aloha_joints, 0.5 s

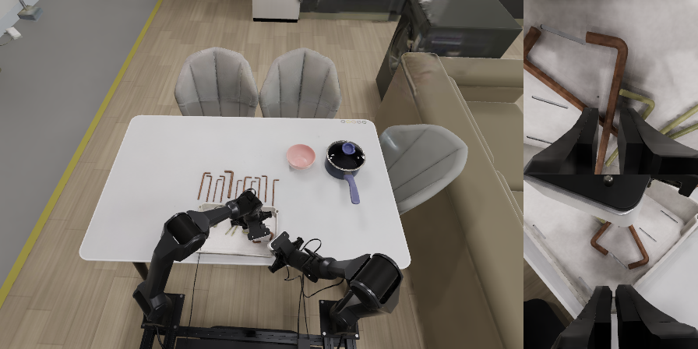R joints 46 86 -15 1 -21 -2, 203 -80 54, 48 50 -72, 72 -69 0, 2. L joints -43 122 -84 4 53 117, 307 13 22, 8 2 -100, -28 96 -1, 16. Camera -140 -42 1045, 56 2 -83, 4 -100 0
[-0.757, 2.131, -1.462, 0.075, 0.924, 2.034, 0.19, 0.805, 1.502, -0.266, 0.023, -0.364, -0.026, 0.02]

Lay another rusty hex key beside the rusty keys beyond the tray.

[-0.757, 2.132, -1.458, 0.075, 0.919, 2.033, 0.00, 0.803, 1.504, -0.267, 0.017, -0.353, -0.022, 0.03]
